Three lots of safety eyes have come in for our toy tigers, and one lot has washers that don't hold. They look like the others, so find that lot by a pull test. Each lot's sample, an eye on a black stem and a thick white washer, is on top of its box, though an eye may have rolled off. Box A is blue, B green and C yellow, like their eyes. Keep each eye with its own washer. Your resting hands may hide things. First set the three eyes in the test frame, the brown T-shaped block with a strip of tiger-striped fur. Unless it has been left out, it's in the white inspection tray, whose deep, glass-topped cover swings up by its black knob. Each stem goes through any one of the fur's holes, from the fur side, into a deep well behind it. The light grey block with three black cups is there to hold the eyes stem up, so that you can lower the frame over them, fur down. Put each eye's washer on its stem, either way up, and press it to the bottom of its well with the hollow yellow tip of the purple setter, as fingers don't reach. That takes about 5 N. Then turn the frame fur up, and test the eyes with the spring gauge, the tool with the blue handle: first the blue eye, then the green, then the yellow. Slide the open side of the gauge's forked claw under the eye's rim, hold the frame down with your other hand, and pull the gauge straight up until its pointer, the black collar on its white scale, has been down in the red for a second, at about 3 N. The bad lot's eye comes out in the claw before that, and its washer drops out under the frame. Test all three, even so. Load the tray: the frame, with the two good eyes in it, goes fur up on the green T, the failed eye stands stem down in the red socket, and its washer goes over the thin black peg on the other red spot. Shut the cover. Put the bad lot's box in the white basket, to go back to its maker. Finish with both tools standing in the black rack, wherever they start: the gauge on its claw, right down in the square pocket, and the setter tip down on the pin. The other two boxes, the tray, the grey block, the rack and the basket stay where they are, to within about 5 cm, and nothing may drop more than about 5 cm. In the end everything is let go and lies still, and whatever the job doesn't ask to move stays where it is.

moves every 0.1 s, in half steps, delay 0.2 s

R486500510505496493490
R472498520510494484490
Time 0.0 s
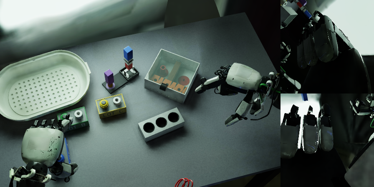C560 R550722367425536445565526428098 L451716335567563539489456589096

R455494533519490477483
R446492540523488472488
R440494543523486470483
R440496543522486467488
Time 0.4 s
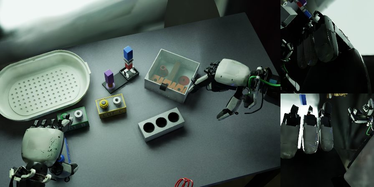C560 R543723372434552445572523435082 L451716335567563539489456589096

R440498543522486467483
R439500542524486468488
R443502541523486472485
R449502537521488476490
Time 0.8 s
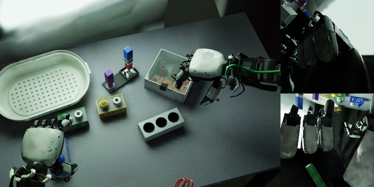C560 R532722379453571448582514445063 L451716335567563539489456589096

R458502534521488478489
R462500529519490481493
R467500529519490483492
R469500527519490483494
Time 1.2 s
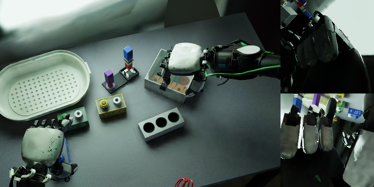C560 R523722384466581452587507451050 L451716335567563539489456589096

R472502526519490483491
R474502525518490485494
R477500522515492488500
R485506514509494493500
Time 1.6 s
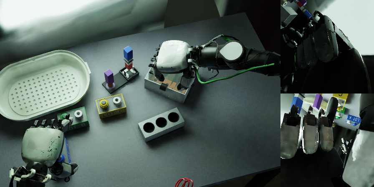C560 R518722388476588458589503455041 L451716335567563539489456589096

R490512509506496494500
R494514506
R495514507501498496500
R496516505
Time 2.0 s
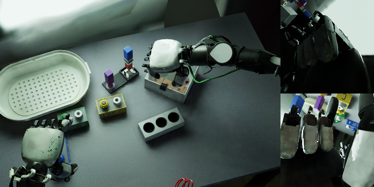C560 R516723390480590461591502458040 L451716335567563539489456589096

R495512502501500498500
R498508499
hold
hold
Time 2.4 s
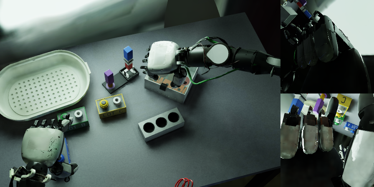C560 R515725390482591462591501459040 L451716335567563539489456589096

hold
R503506503
R504510506499500497500
R503520503
R500526500
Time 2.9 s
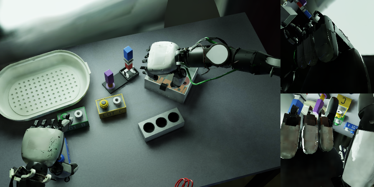C560 R515726391482591462591500459040 L451716335567563539489456589096

R498528495
R498516495
R499512497
R499512502
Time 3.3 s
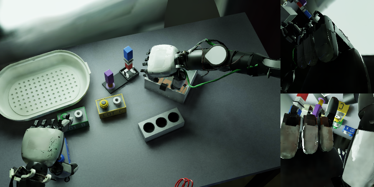C560 R515730390483591461591499459040 L451716335567563539489456589096

R500516500
R499516497
R499518497
R499512497
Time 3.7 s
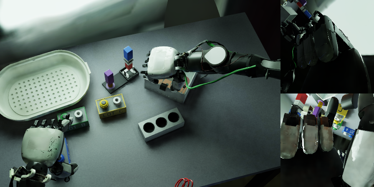C560 R516733391483591462591500459040 L451716335567563539489456589096

R499508497
R501508498
R501508498
R501508498
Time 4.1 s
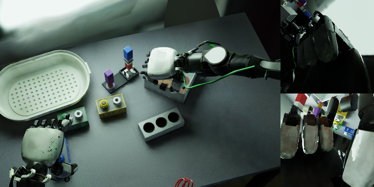C560 R515733391482590461591500458040 L451716335567563539489456589096

R501508498
R501506498
R501506498
R501506498
R501506498501500498469
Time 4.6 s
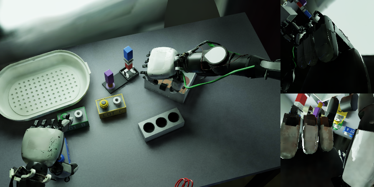C560 R515733391482590461591500458040 L451716335567563539489456589096

R501506498501500498469
R504506499501500498478
R504502501500500500491
R504502499498502499491
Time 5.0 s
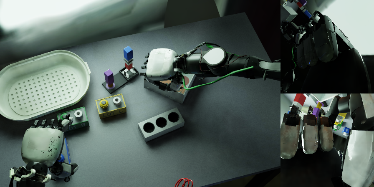C560 R515734391483591461591500459019 L451716335567563539489456589096

R504502499498502499491
R504492506497500501490 L494506500494506504492
R506482506492500504490 L490512499488512509492
R507464515487500506490 L479518499484520516483
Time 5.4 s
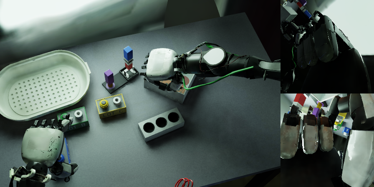C560 R515734391483590461591500459019 L452717335567564538490457590095

R508446524487500508490 L473518499481524519487
R513436536494500504490 L468520499477526522480
R516430546 L468522499477528524486
R519432553 L468522499477528524480
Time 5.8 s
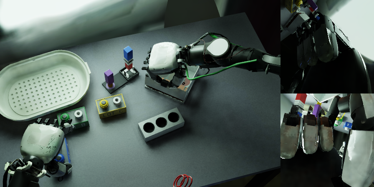C560 R516728392481585452591498459019 L449721334565574518508470595076

R522436559506500502490 L466524499477528524487
R524440566506502502490 L466524499477528524481
R526444571506504502490 L464526500479526524487
R527452573506504502490 L470536502484522520486
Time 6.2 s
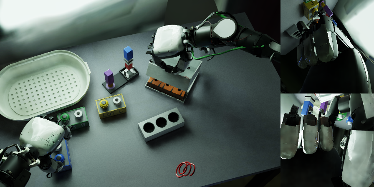C560 R520717400481585451592497460019 L444726333556583494529488595054

R529460574 L480546502488516515492
R530468576 L494534500494510506500
R528474578 L502514501
R530486578507502498490 L504502501
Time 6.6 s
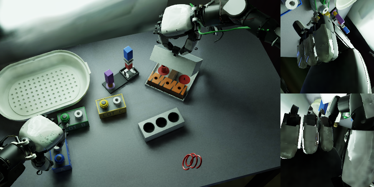C560 R525710412480585452592499460019 L439732333546587481540499592041

R530494578510502495490
R528504571518502491490
R520510558520502490490
R510510533513500492490
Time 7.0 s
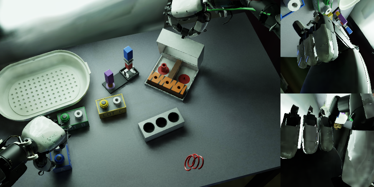C560 R533708428480589459591501458019 L440733334546587480541499591041

R502510520508498494490
R500510517508498494490
R497510516508498494490
R493506508
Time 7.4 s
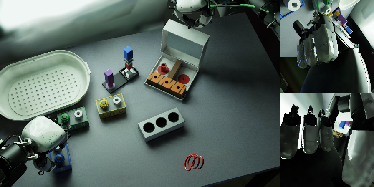C560 R537710436485594470590500457019 L440732334546587480541499591041

R492506504503496499490
R490504503503496499490
R490504503503496499490
R490504503503496499490
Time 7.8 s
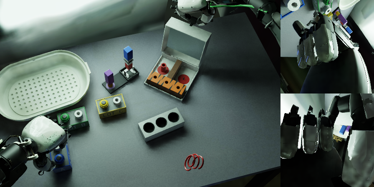C560 R539711439488596474590500456019 L440732334546587480541499591041

R490504505504496499490
R489504502
R487500495
R486500493
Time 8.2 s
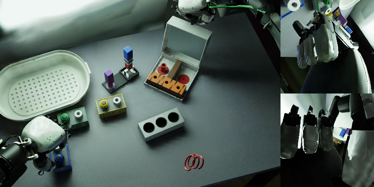C560 R540712441489597477590499457019 L440732334546587480541499591041

R486500493
R486500493
R486500493
R487500493
R489500496
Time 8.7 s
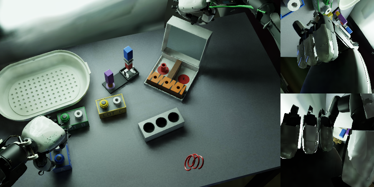C560 R540712441489597477590500457019 L440732334546587480541499591041

R489500496
R489500496500498500523
R489500494500498500523
R489500494500498500517
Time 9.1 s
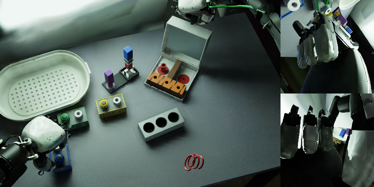C560 R540712441490597477590500457019 L440732334546587480541499591041

R497494501501502503511
R502496501499502502508
R504496501499502502506
R504498501500500500505
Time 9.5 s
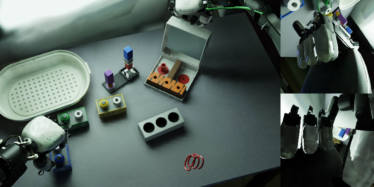C560 R537713440490597477591500458031 L440732334546587480541499591041

R504498501500500500505
hold
R502478501 L498506499
R502462501 L498512499
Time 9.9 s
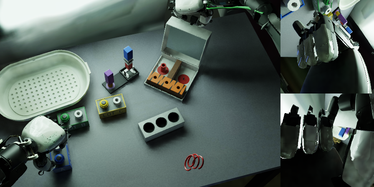C560 R537713439490597477591500459032 L440732334546587480541499591041

R501458504 L498514499
R501476504 L503520499
R504492506 L503524499
R505498504 L503524499498498499500
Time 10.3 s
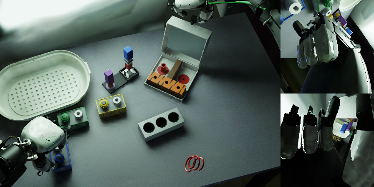C560 R536707439489596476591500459033 L439734334545587481541499591041

R503500503 L504516499
R502500505 L503514499
R502498505 L498516499
L501518498
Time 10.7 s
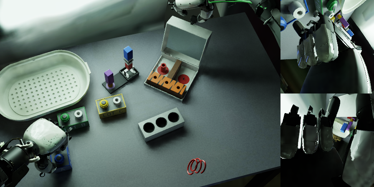C560 R537707439489596476591500459033 L439737334546587481540499592041

L503518499
L503516499
L500510500
L503510499
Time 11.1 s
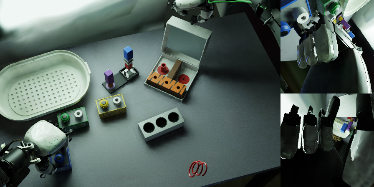C560 R537707439490597476591500459033 L439739334546587481540499592041

L503510497
L503510497
L503510497
L503510497
L503508497
L503508497
L503502497
L503496497
L501498498497500501471
L499498497499500502471
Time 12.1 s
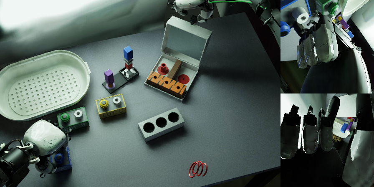C560 R537707439490597476591500459033 L439739334546587481540499592041

L498498499500500500479
L500496500500500500488
L500496500500500500488
L500496500500500500488
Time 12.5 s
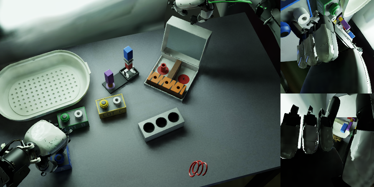C560 R537707439490597476591500459033 L439740334545587480540500592026

R495494479502494505496 L500488500
R487488457507488511500 L500478500
R486484438507482517500 L497468501
R490482431508480520500 L497462501
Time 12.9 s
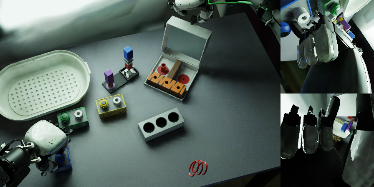C560 R535705436487597478593503462033 L440738334546586480540500592026

R497486437507484517500 L496466501
R497486435507484517500 L496466501
R492484432508482520500 L496466501
R490486433506484519500 L496466501
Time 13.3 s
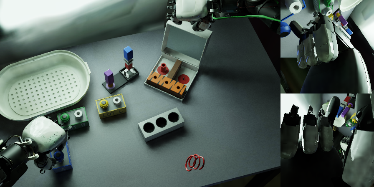C560 R531702424479596482596517476033 L440732334546586480540500592026

R490486431504484518500 L495462502
R489486430506482519500 L497456501501500498490
R489488435506484519500 L499458504
R488490432504482518500 L506468508494498492490
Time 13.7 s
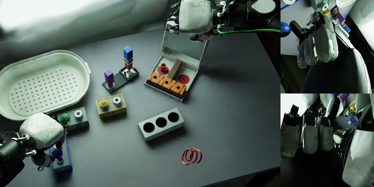C560 R528699411469594486595530490033 L440726334548585479540500592026

R485490427506480519500 L519474511488498481490
R486492431505482517500 L518482515489500483490
R485494429502482518500 L519488517489500483490
R483492428506480519500 L526490518488498479490
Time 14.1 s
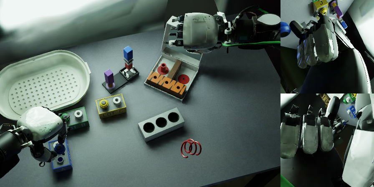C560 R524697399460591487591541505033 L444720335557578474538502592026

R485494433505482517500 L524492517490500480490
R484496431504480518495 L524492515488500479490
R481496428506480519495 L529492514487500476490
R483498433503482516500 L526492516490500481490
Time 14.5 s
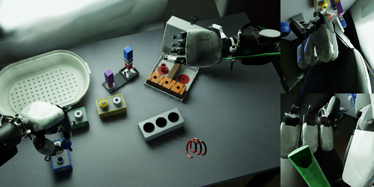C560 R521696387451586487584551519032 L449718337569565469537505593026

R480498429505480517500 L527492514488500479490
R481500428508478520500 L529490514487498476490
R482502432505480517500 L527492514488498479490
R480502429505480517500 L528492516488498479490
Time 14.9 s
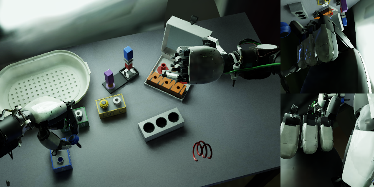C560 R518695375443581486574558533029 L454716339579550465536508593026

R477502426506478519500 L531490515487498476490
R480504431505478517500 L527492514488500479490
R478506429505478517500 L529492514487500476490
R477506426508478520500 L531490515486498474490
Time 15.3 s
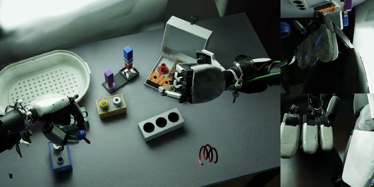C560 R514696362436575482562564546029 L459714341586535462536511593026

R478506429505478517500 L529492514489498477490
R467510450502482511500 L533492514486498474490
R453512471503488510500 L538488518482496468490
R465510485500494506500 L544488520480496466490
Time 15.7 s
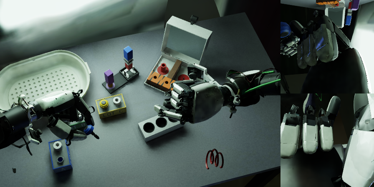C560 R510697350431569477549567556029 L464711344591516462536514592026

R482504491 L546488520480498466490
R495500496 L546488518480498466490
L546488520480498466490
L546488518480496466490
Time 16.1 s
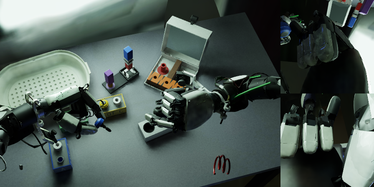C560 R505698348430567475545568557029 L472708348593489464537518591026

L546488518481496464490
L545488518479496463490
L545488518478498465490
L543488515482498468490
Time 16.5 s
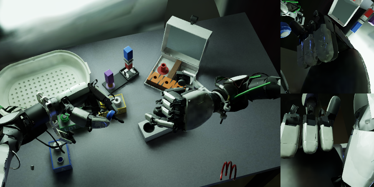C560 R505698348430567475545568557029 L480705351588463470539522589026

L538490513487498472490
L530492511487498476490
L519496507492498487490
L515496505493498489490
